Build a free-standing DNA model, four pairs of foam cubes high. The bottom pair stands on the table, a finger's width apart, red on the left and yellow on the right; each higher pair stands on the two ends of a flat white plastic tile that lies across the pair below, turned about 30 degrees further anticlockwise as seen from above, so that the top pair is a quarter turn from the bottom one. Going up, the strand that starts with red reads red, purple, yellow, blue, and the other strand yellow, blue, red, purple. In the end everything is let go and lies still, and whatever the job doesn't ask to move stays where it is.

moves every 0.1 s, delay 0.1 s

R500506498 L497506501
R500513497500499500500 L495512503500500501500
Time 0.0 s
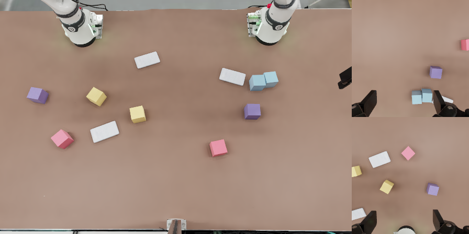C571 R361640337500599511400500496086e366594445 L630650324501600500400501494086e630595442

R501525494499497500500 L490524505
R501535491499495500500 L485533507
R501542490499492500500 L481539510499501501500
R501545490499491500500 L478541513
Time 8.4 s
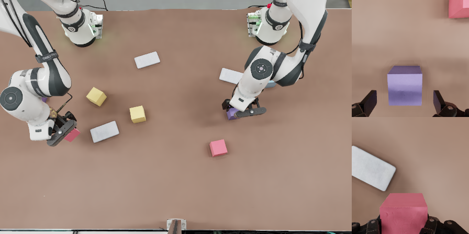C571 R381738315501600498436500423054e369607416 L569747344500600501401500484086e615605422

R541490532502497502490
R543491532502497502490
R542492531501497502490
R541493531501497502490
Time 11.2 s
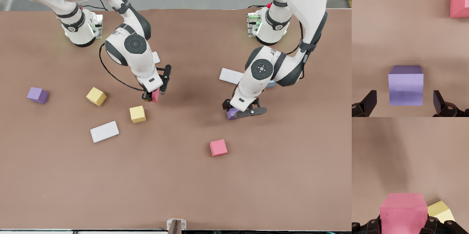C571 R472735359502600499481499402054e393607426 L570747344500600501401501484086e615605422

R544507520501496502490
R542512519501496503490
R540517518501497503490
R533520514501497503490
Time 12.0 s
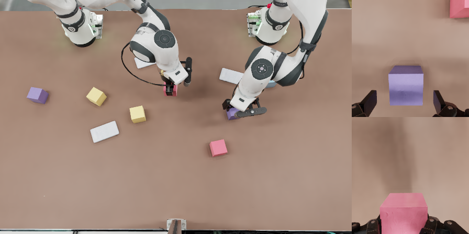C571 R493742369502600500494500400054e403615421 L570747344500600501401501484086e615605422

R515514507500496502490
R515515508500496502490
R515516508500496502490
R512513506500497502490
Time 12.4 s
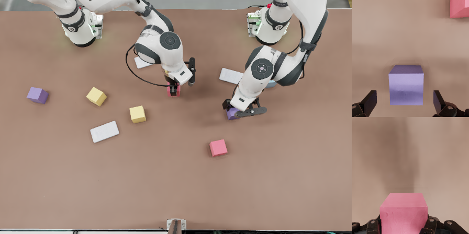C571 R497746370501600500498500400054e406618419 L570747344500600501401501484086e615605422

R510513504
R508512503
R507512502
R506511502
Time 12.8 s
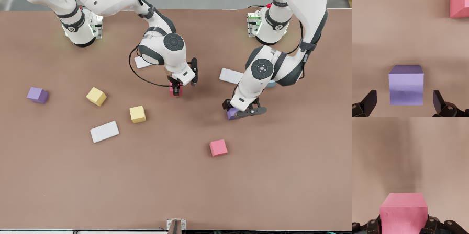C571 R499749372501600500501500400054e408620418 L570747344500600501401501484086e615605422

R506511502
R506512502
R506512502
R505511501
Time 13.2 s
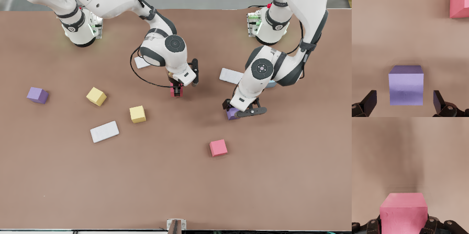C571 R500751372501600501501501400054e409622418 L570747344500600501401500484086e615605422

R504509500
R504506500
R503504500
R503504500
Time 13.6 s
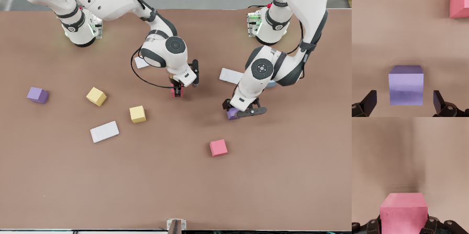C571 R500753372501600501502501400054e409623417 L570747344500600501401500484086e615605422

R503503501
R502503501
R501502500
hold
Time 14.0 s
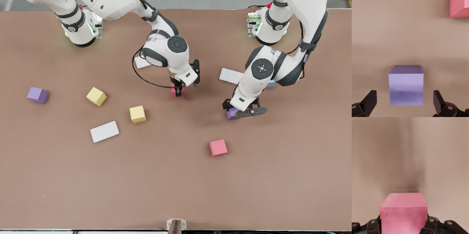C571 R501753373500600500501500400054e411623418 L570747344500600501401500484086e615605422

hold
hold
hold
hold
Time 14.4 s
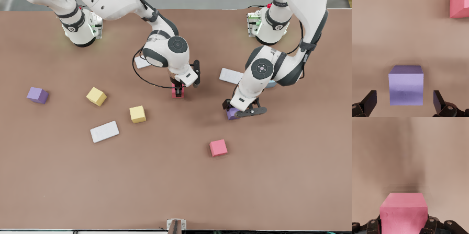C571 R501754372500600500500500400054e411624418 L570747344500600501401500484086e615605422

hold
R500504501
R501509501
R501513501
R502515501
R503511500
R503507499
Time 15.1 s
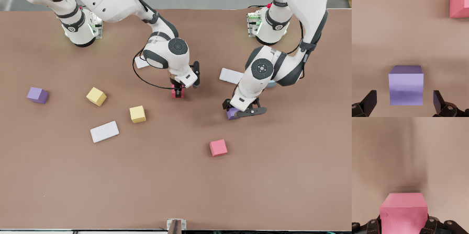C571 R501757373499600500500500400054e412625417 L570747344500600501401500484086e615605422

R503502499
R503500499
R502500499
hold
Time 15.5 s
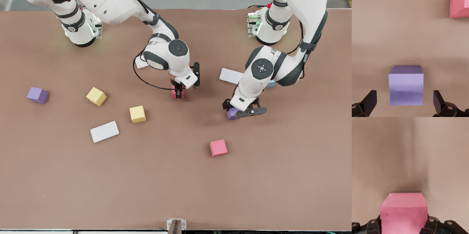C571 R501758372499600500500500400054e412626416 L570747344500600501401500484086e615605422

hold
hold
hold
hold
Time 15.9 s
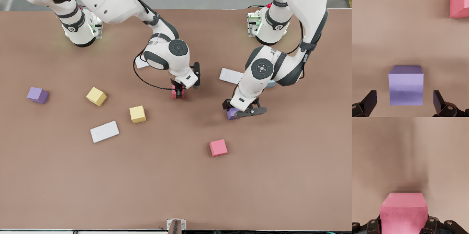C571 R501758372500600500500500400054e413626417 L570747344500600501401500484086e615605422

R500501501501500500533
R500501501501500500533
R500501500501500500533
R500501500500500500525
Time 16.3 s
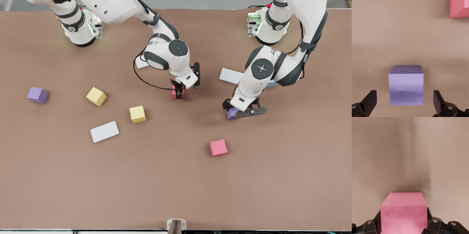C571 R501758372499600500500500400068e413626417 L570747344500600501401500484086e615605422

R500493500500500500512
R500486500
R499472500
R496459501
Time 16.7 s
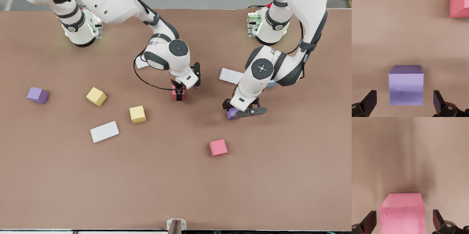C571 R502757371500600499500499400087e412626417 L570747344500600501401500484086e615605422

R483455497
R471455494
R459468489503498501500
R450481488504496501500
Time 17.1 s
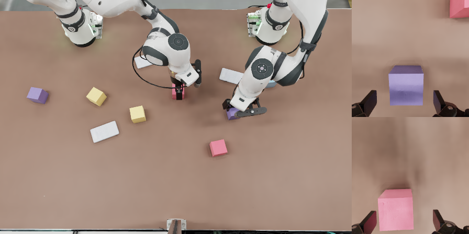C571 R501747367500600496499496400087e409621418 L570747344500600501401500484086e615605422

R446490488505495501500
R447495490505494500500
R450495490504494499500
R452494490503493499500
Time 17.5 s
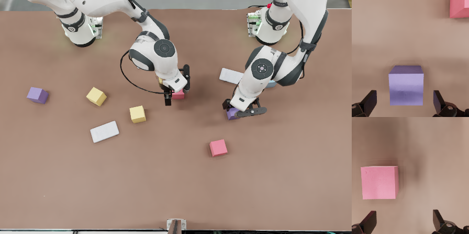C571 R489745360499600497502497400087e404618418 L570747344500600501401500484086e615605422

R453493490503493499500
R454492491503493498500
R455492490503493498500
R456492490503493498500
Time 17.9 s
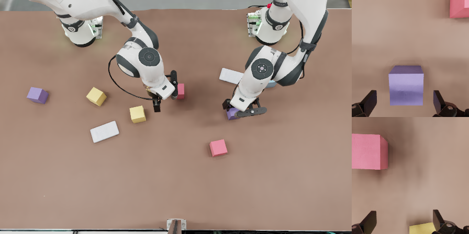C571 R475745352498600498507498400087e397615416 L570747344500600501401500484086e615605422

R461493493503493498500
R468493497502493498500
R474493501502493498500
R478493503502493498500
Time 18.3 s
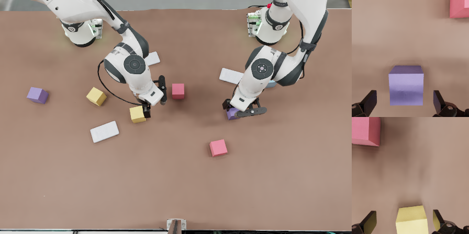C571 R464745346498600498513499401087e393613415 L570747344500600501401500484086e615605422

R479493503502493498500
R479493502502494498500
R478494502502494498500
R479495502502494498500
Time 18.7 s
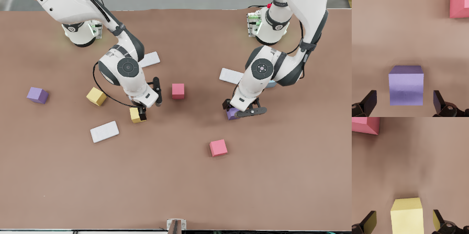C571 R459745343498600498517499402087e391613415 L570747344500600501401500484086e615605422

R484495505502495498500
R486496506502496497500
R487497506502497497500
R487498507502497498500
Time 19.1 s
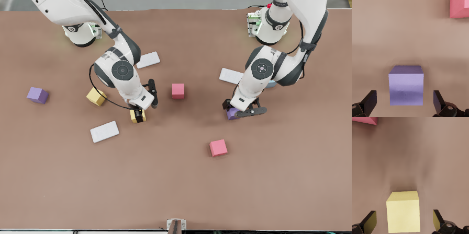C571 R455746341498600498520499402087e389613414 L570747344500600501401500484086e615605422

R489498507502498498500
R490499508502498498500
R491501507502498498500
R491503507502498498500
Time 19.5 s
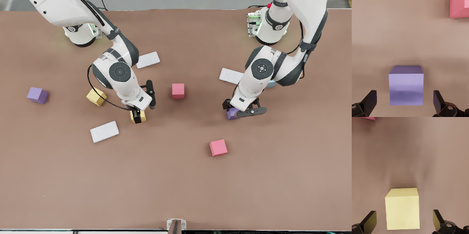C571 R453746340498600499520499402087e388613414 L570747344500600501401500484086e615605422

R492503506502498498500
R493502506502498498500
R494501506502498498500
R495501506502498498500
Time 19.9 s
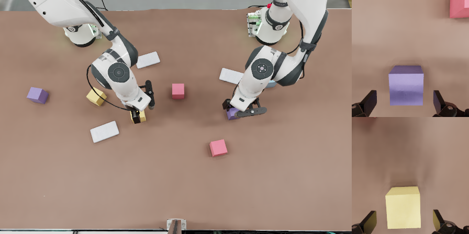C571 R452747340498600499520499402087e388613414 L570747344500600501401500484086e615605422

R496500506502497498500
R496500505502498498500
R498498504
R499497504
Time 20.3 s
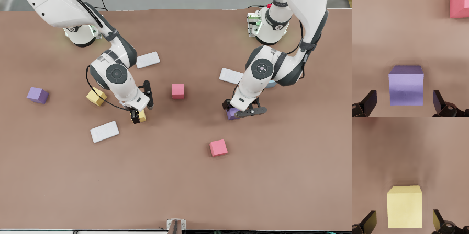C571 R451748341499600500522500402087e387613414 L570747344500600501401500484086e615605422

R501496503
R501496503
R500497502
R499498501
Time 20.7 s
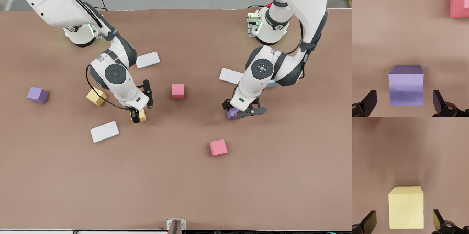C571 R451748342500600501522501403087e387612414 L570747344500600501401500484086e615605422

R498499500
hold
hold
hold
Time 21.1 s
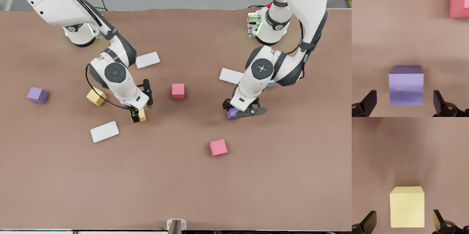C571 R451747342500600501522501403087e387612414 L570747344500600501401500484086e615605422

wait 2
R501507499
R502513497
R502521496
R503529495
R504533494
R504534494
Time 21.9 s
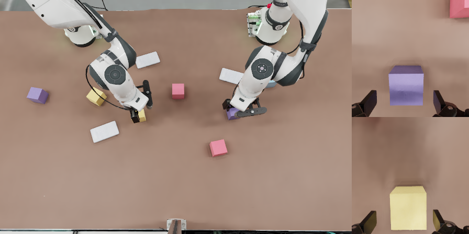C571 R451751342500600502522502402087e387613413 L570747344500600501401500484086e615605422

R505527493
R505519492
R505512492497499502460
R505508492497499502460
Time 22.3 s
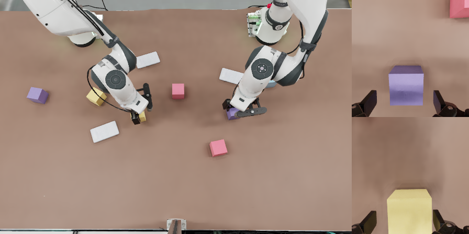C571 R450757343502600503521503402086e388616410 L570747344500600501401500484086e615605422

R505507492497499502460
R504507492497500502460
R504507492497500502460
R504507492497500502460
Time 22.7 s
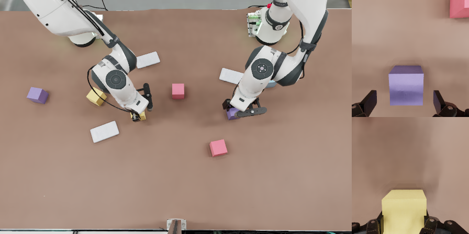C571 R451757343501600503522502402054e388616410 L570747344500600501401500484086e615605422

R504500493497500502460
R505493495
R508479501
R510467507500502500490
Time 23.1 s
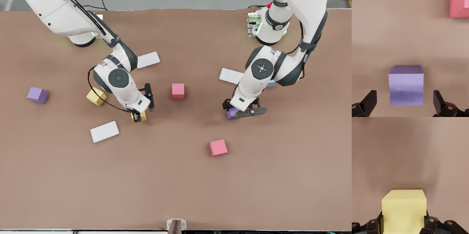C571 R452756342500600500523500403054e389616410 L570747344500600501401500484086e615605422

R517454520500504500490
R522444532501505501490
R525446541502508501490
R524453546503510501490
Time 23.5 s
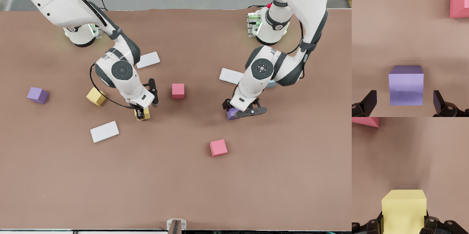C571 R458746344501600498520498402054e389613415 L570747344500600501401500484086e615605422

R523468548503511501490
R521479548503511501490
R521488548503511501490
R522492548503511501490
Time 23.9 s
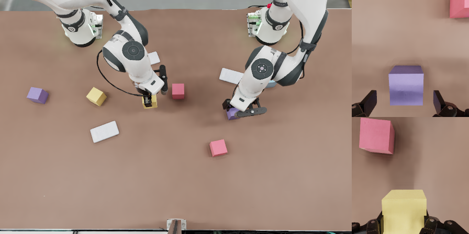C571 R468737354500600497512497401054e391608422 L570747344500600501401500484086e615605422

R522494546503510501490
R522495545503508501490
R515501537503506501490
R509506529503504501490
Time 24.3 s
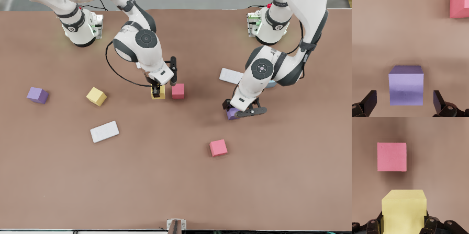C571 R478737366501600498503498400054e395608425 L570747344500600501401500484086e615605422

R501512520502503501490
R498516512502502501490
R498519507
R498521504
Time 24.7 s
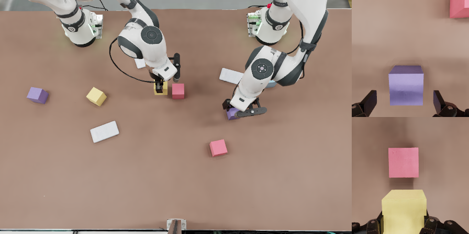C571 R480740371500600500502500400054e396608425 L570747344500600501401500484086e615605422

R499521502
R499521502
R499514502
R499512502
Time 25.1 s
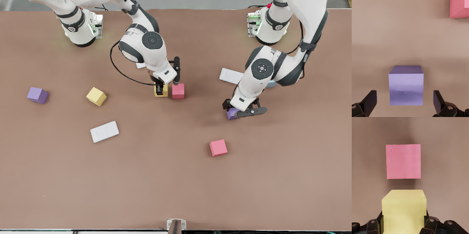C571 R480747371500600500501500400054e398611423 L570747344500600501401500484086e615605422

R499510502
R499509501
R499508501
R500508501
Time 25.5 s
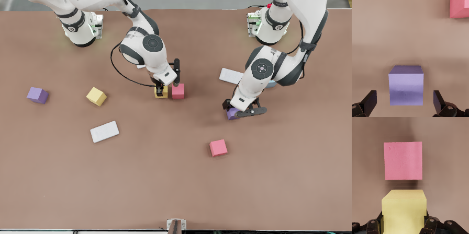C571 R480750372500600500501500400054e399612421 L570747344500600501401500484086e615605422

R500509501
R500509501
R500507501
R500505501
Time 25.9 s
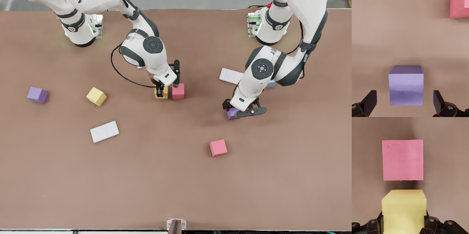C571 R479753372499600500501500400054e400613420 L570747344500600501401500484086e615605422

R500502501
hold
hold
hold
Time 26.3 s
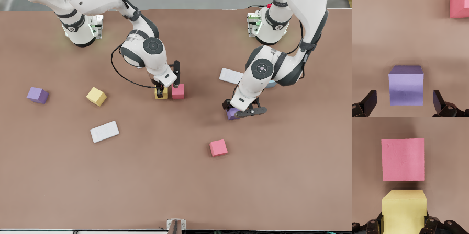C571 R479754372499600500501500400054e400614420 L570747344500600501401500484086e615605422

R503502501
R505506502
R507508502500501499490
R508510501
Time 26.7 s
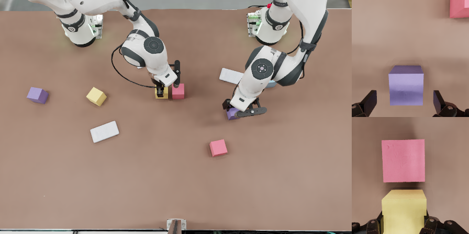C571 R480754372499600500501500400054e400614420 L570747344500600501401500484086e615605422

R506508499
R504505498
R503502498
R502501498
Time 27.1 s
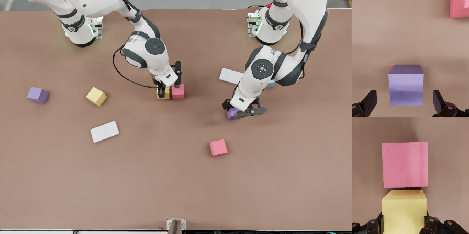C571 R481756373500600500500500400054e402615419 L570747344500600501401500484086e615605422

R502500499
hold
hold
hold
